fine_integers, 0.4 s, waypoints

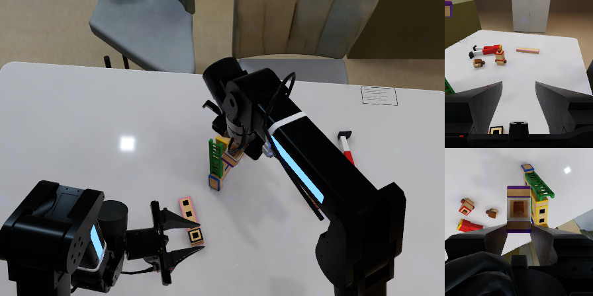R 440 -72 308, 30 -6 -95, 63 76 15, 31. L 286 24 186, 18 -94 -29, -98 -19 -2, 46. Camera 6 -11 1023, 50 -2 -86, -4 -100 1
43960,-7208,30756,9847,26601,692,3096,28599,2439,18555,15709,-13247,11915,4570

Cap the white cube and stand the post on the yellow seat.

49705,-6147,32598,7150,23222,-1868,0,28847,3764,17467,15721,-13260,11833,4656
